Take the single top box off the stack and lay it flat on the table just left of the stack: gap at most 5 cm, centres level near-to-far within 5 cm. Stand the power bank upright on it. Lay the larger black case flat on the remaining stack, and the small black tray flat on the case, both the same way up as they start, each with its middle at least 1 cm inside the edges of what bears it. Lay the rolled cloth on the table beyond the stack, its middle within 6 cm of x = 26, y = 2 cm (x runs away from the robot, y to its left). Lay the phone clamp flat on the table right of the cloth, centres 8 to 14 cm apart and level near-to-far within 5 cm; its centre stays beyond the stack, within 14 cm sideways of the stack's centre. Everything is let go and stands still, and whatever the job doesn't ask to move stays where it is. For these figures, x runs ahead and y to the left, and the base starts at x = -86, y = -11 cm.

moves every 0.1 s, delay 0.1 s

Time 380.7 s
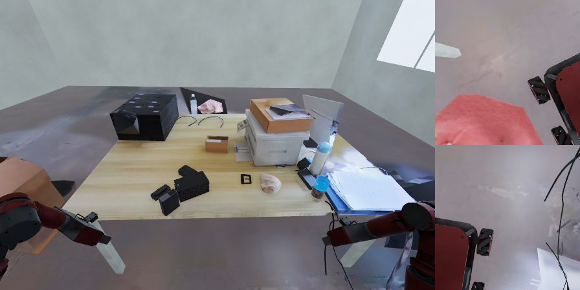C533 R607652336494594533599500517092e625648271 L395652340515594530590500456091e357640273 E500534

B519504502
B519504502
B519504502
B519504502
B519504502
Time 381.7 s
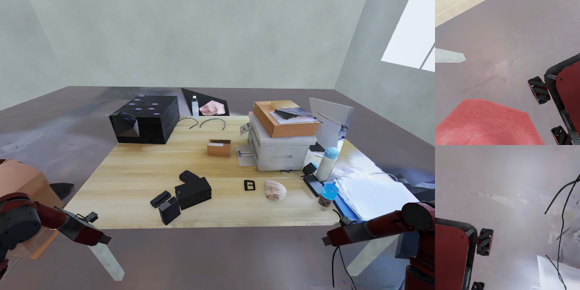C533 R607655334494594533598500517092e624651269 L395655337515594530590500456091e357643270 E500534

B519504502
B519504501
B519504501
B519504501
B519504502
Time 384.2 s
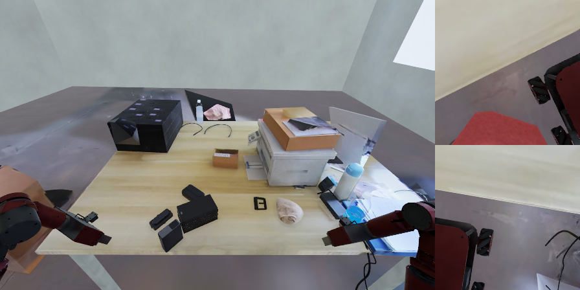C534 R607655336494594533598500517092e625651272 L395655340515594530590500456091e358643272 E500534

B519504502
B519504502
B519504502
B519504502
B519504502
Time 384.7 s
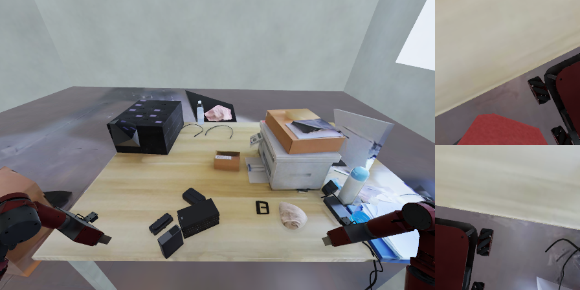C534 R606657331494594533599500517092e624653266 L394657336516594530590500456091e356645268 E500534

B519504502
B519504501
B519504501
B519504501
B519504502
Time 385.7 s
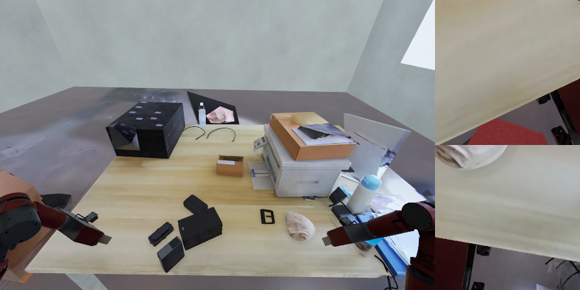C533 R608650337494594533599500516092e625646272 L396650342516594530589500455091e358638275 E500534

B519504501
B519504502
B519504502
B519504502
B519504501
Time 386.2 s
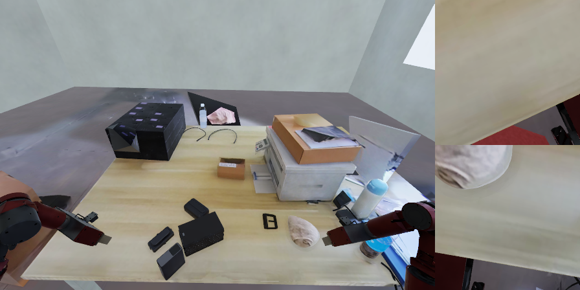C533 R604652337494594533598500518092e623649273 L393653340515594531590500457091e355641272 E500534

B519504501
B519504502
B514503501
B509502501
hold
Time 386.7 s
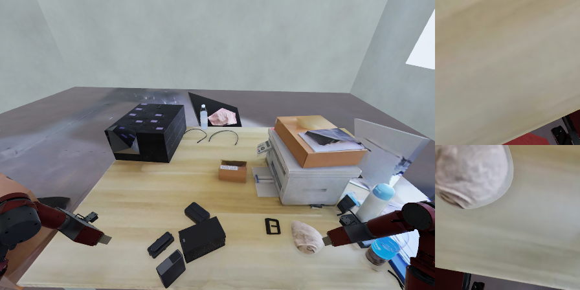C534 R604656332494594533599500517092e621652267 L392656337516594530590500456091e354644269 E500535

hold
hold
E500590
E500590
E500545
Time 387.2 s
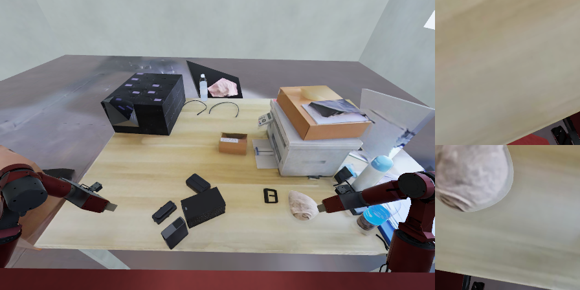C542 R608655332495594533599500516092e625651267 L397655338516594530589500455091e358643271 E500543

E500508
hold
hold
L508502502500501501488
L516505503499501501488
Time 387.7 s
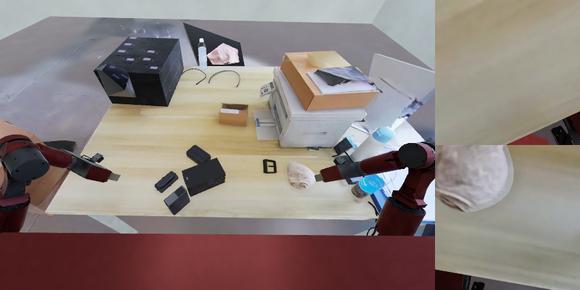C551 R605650330494594533598500518092e623646266 L394650333514594530590500456082e358638268 E500551

L531510505497503502500
L545514506495505503500
L554515507491510506500
L557516508487513509500
L557516509487513509500
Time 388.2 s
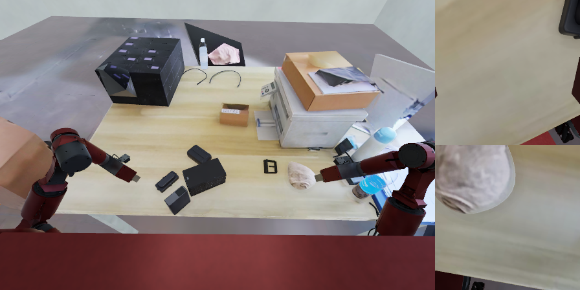C551 R605650330494594533598500518092e623646265 L417658336508599515583502444080e373638281 E500551

L558515509488513508500
L549513508492509505500
L541510507496505503500
L528506504498502501500
L519504503499501500500
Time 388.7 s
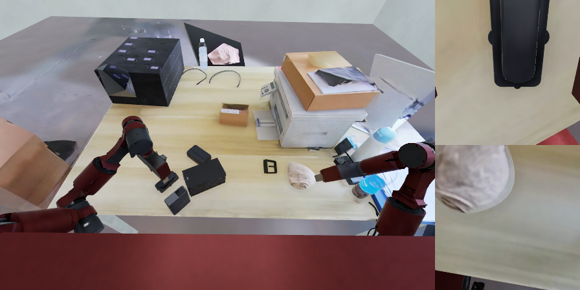C551 R605650330494594533598500517092e623646265 L440665339500600501574500433080e391634295 E500551

L509502502
L502500500
hold
hold
L499509501
L499519500499498500500
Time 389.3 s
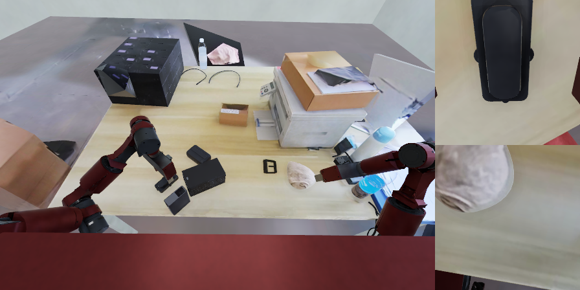C551 R605650330494594533598500518092e623646265 L443667341501600500574500433080e394634295 E500551

L498527499
L499530500
L499522500
L500514499
L500507499500500500460
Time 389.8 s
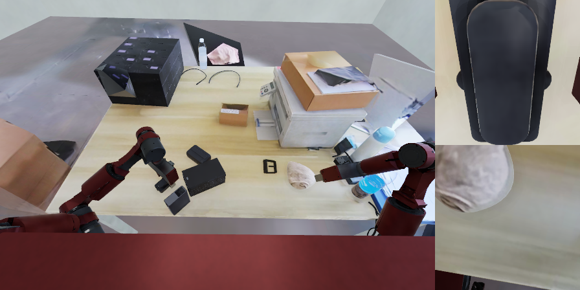C551 R605650330494594533598500518092e623646265 L443679340501600499575499434080e392637291 E500551

L500502500500500500460
L500500500500500500460
L500500500500500500460
L500500500500500500460
L500499500
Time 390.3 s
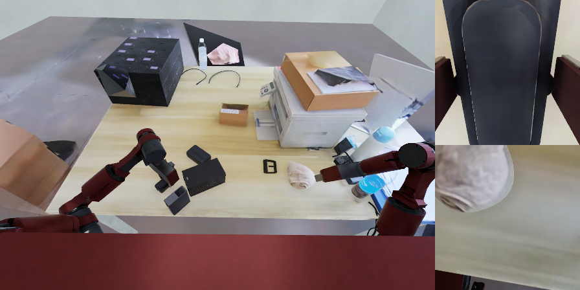C551 R605650330494594533598500518092e623646265 L443680340500600499575499434056e392637291 E500551

hold
L500491500
L500483500
L500482501
L500484501
L500491500
L500497500
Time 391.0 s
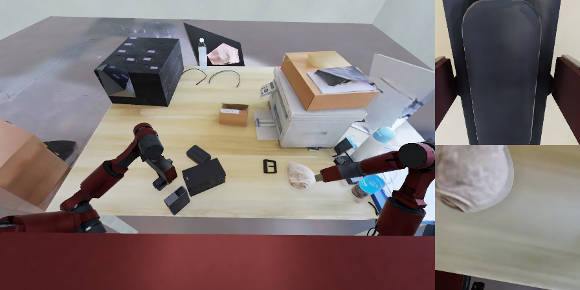C551 R605650330494594533598500518092e623646265 L442673340500600499575500434056e393636293 E500551

hold
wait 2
L495499508
L490499515
L479499530
L470498542
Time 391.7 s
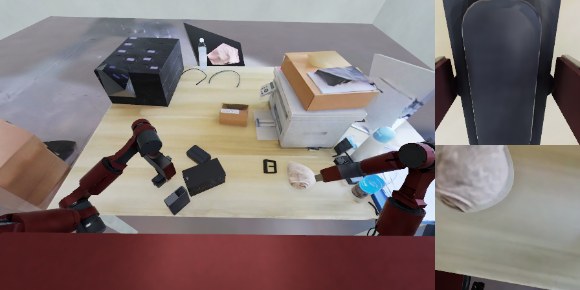C551 R605650330494594533598500518092e623646265 L439673345500600499575499434056e391634295 E500551

L464498550501500500490
L461499555501501500490
L466503548
L471506541
L481509527
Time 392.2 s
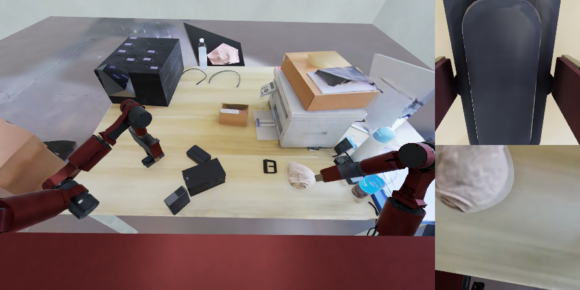C551 R605650330494594533598500518092e623646265 L421674370500600499574499433056e384623305 E500551

L491513514
L497512506
L499510502
L500506500500500500518
L500502500500500500518
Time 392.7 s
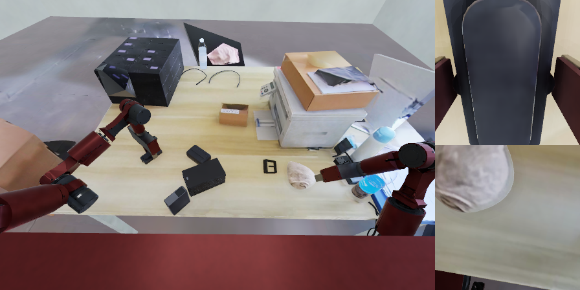C551 R605650330494594533598500518092e623646265 L416679377500600500575500434058e383620307 E500551

L500500500500501500513
hold
hold
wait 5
L500490500
L500480500
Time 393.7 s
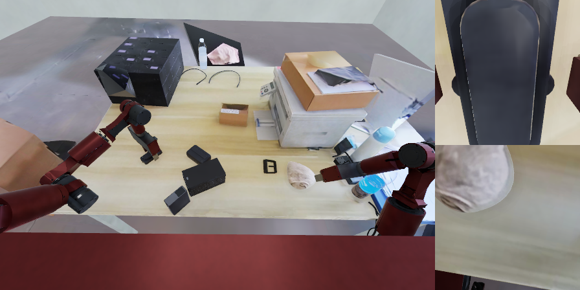C551 R605650330494594533598500518092e623646265 L417679376500600500574500433073e384620307 E500551

L516472492
L532467484
L547469476500505500519
L554473472500509500519
L559475470500512500500
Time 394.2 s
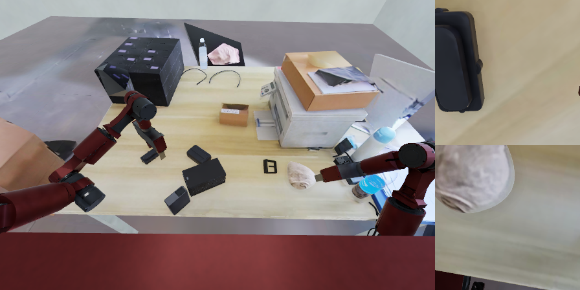C551 R605650330494594533598500518092e623646265 L432664369500600500571500430090e391619309 E500551

L558476471500513500500
L559476471500514500500
L558477471500515500500
L558478471500514500500
L558479470500512500500
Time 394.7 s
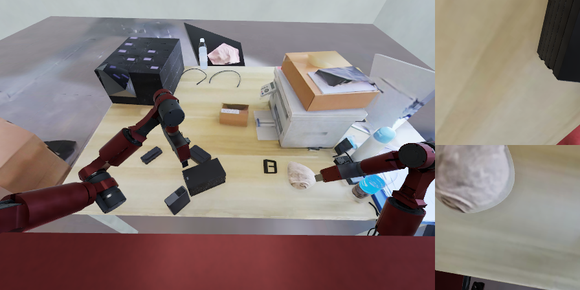C551 R605650330494594533598500518092e623646265 L466651351500600500549500413092e412618311 E500551

L550488474500508499500
L541496479500504499500
L527504487
L512510494500501500500e513508489
L504507498e508507492
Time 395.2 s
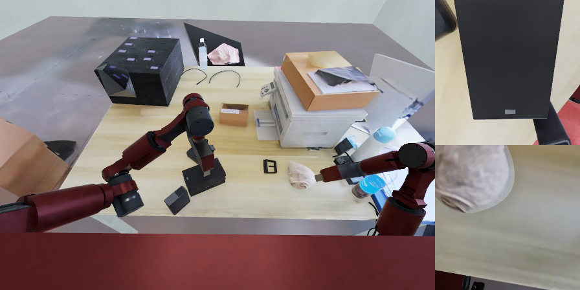C551 R605650330494594533598500517092e623646265 L484650342500600500541500409092e427617309 E500551

L502502498
hold
hold
L499508501496500498500
L499516502491500496500
L499518502491499496500
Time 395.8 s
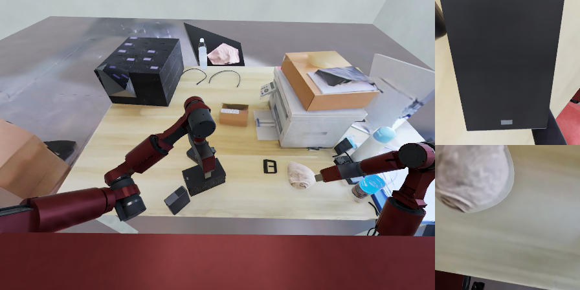C551 R605650330494594533598500518092e623646265 L485654342503600493541493409092e428619307 E500551

L499515502493499497500
L499512501496500499500
L500509499
L502508496
L503506495501500500500
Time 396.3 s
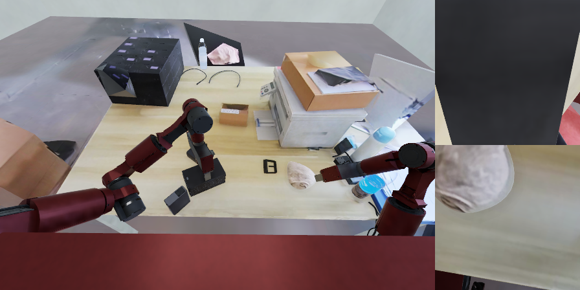C551 R605650330494594533598500518092e623646265 L485660342506599487541486410092e427620306 E500551

L501505496505500502500
L500506498508499504500
L500506499508500504500
L500504501507500503500e506509490
L500502501503500501460e506506491
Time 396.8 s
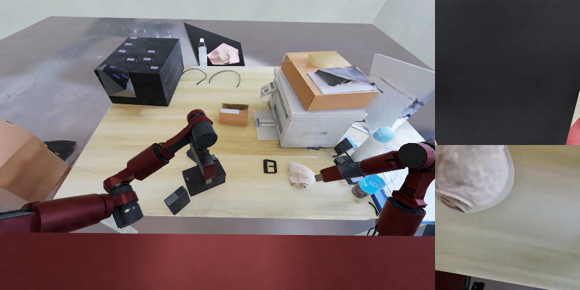C551 R605650330494594533598500518092e623646265 L485663341500600499542500409092e427623303 E500551

L501501499500500500460
L500500500500500500460
L500499500500500500460
L500499500500500500460
hold
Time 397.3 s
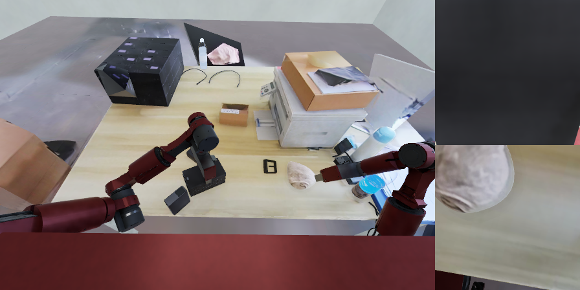C551 R605650330494594533598500518092e623646265 L485663341500600500542500409087e428625302 E500551

L499499499
L500493500
L500488500
L500487500e510499497
L500488500e511499496
L501493500
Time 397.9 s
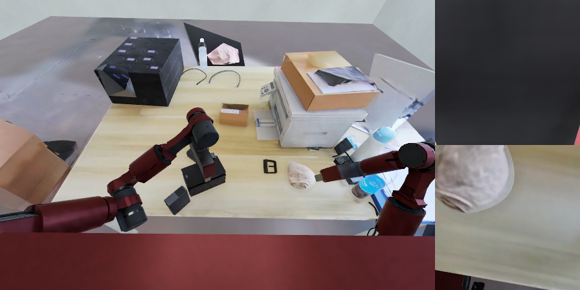C551 R605650330494594533598500517092e623646265 L485658341500600500542500409087e430624302 E500552

hold
hold
hold
L497491499
L495482499
L476476496
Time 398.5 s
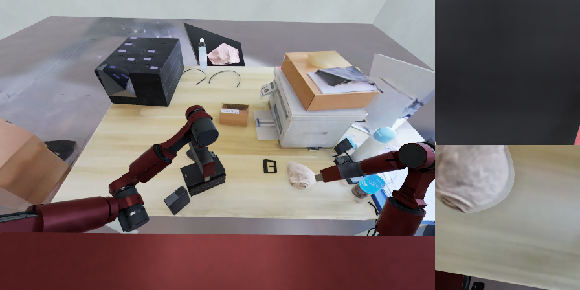C551 R605650330494594533598500517092e623646265 L484656341500600499542499409087e430624301 E500552

L458474492
L441485490
L433496488
L431509490
L432518492
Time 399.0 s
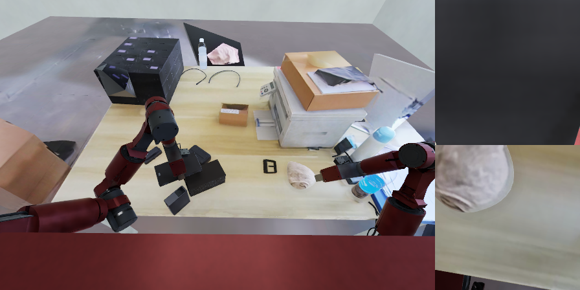C551 R605650330494594533598500518092e623646266 L458647336501600500541500409087e416629300 E500552

L443535501
L454549510
L470552514
L485550516
L494538513
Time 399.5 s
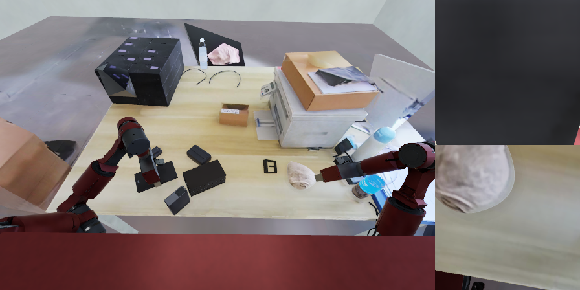C551 R605650330494594533598500518092e623646266 L434671340501600500541499409087e391637291 E500552

L497526509
L500517505
L500511501
L500505500500499500514
L500501500500499500505
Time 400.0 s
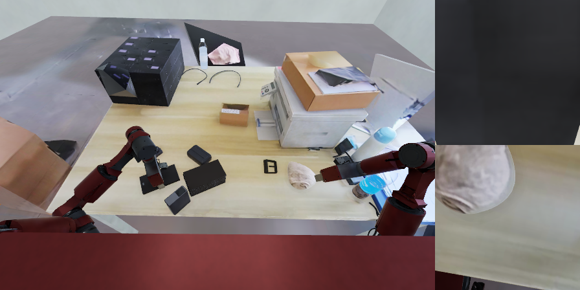C551 R605650330494594533598500518092e623646265 L433680343500600499542499409088e388639288 E500552

hold
hold
hold
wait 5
L500490500
L500480500
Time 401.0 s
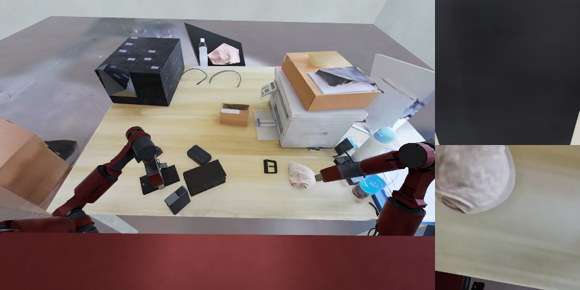C551 R605650330494594533598500518092e623646265 L433680343500600499542499409092e389639288 E500552

L506462494501498499474
L511447488502496498474
L523446477503491496494
L532450467505487494500
L540459460505486493500
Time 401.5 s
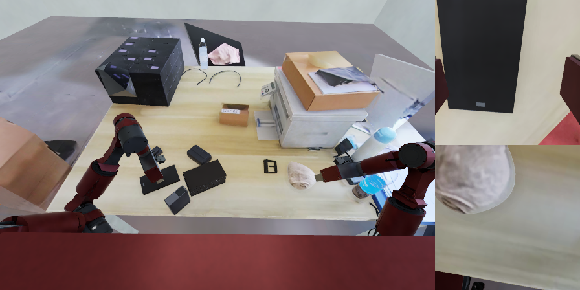C551 R605650330494594533598500517092e623646265 L442654333505600505555501416065e401638290 E500552

L542467455505486493500
L537479460504490494500
L533489464502494496500
L521501478501497498500e513505488
L509511490e495506491
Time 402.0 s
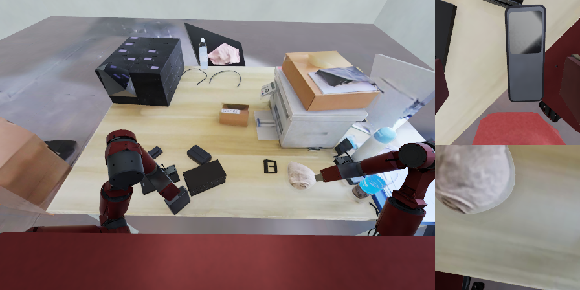C551 R605650330494594533598500517092e623646265 L458645315512599512568501427066e421641284 E500552

L503508496
hold
hold
hold
L500510500500498499500
L501520501500496499500
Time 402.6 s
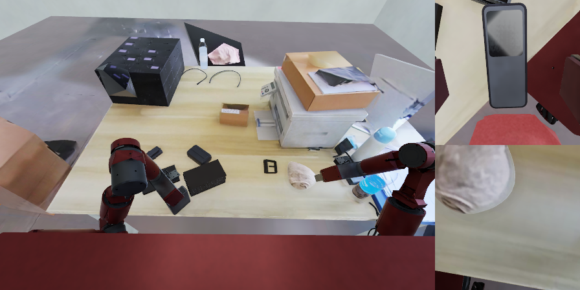C551 R605650330494594533598500517092e623646265 L461649313513598512569500428066e419643280 E500552

L501528501500497500500
L501531501
L500524500e493509482
L500516500e501507483
L501507500499499500460
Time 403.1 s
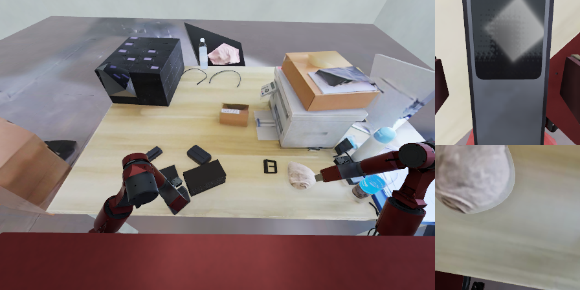C551 R605650330494594533598500518092e623646265 L461661314512598513571501429066e413648273 E500552

L500502500499500500460
L500500500500500500460
L500500500500500500467
L500500500500500500467
L500500500500500500467
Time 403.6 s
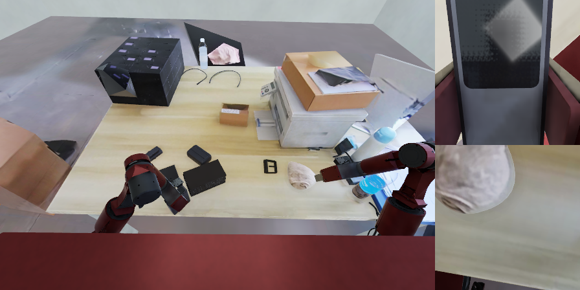C551 R605650330494594533598500518092e623646265 L461662314512598512571500430034e415648272 E500552

L500499500
hold
L500491500
L500483500e518496503
L500482500e520495503
L501484500
L500491500
L501497500
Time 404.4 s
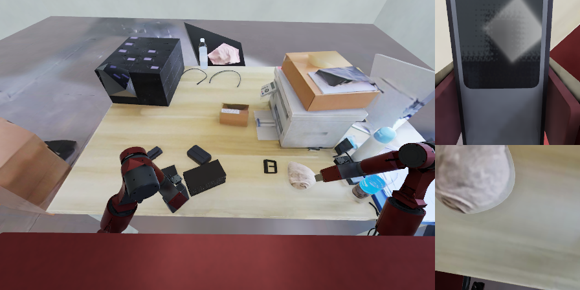C551 R605650330494594533598500518092e623646265 L461656314512599512571500430034e420647273 E500552

hold
hold
L493498506
L486497511500501500490
L474495522500506500490
L464493531500511500490
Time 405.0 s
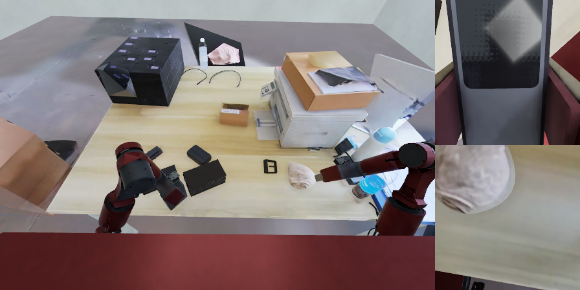C551 R605650330494594533598500518092e623646265 L457654317513599511569499428034e417645276 E500552

L460494536501518500490
L458496539501525500490
L463500539500516500490
L470504537500506500490
L482508526500503500490
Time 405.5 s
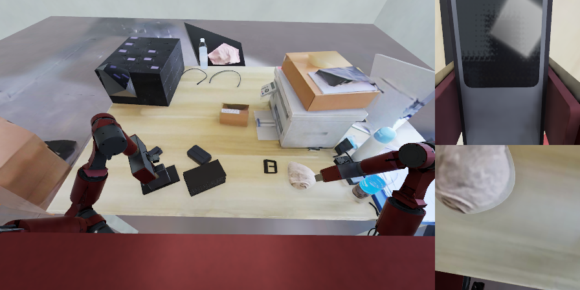C551 R605650330494594533598500518092e623646265 L437653337516599507544499410034e396639288 E500552

L492510517
L497510508
L499510502
L500506500500501500519
L500501500500501500519
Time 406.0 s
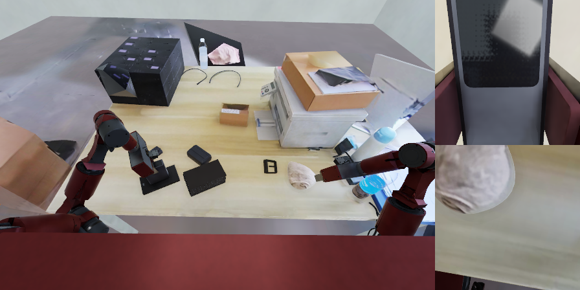C551 R605650330494594533598500518092e623646265 L434658343516598507542499409036e391638289 E500552

L500499500500500500514
hold
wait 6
L499492500
L499483499
L510479502500504501500
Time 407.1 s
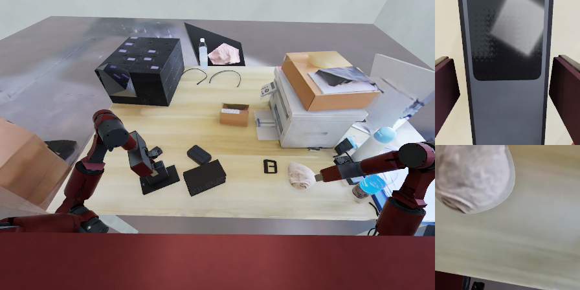C551 R605650330494594533598500518092e623646266 L433655343516599507542500409052e392636292 E500552

L522477506500508501500
L536493512501518503539
L547509517501526504539
L544513523501529505515
L539511528501531505500
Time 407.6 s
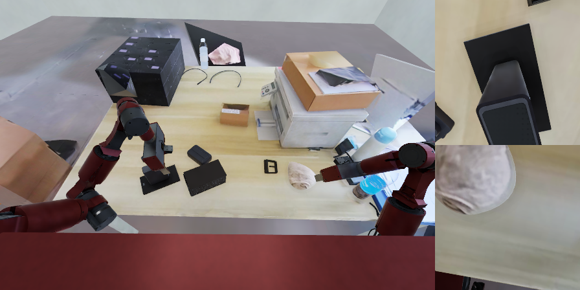C551 R605650330494594533598500518092e623646265 L452654350511599502506502400092e400627303 E500552

L532509526501534505500
L527506524501537506500
L527507528501534506500
L530507531501531505500
L527507530501520503500
